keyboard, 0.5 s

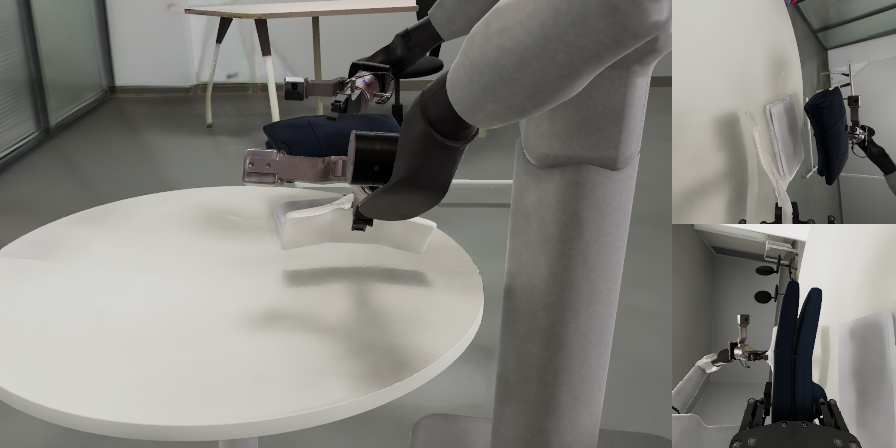R -5 384 1387, -30 15 -94, -5 98 17, 41. L 31 388 1034, -11 48 87, 6 -87 49, 9. Camera 545, 0 38 92, 100 0 0

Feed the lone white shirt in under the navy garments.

R> x41 L> d17 f1 w62 i10 q8 l2 x9
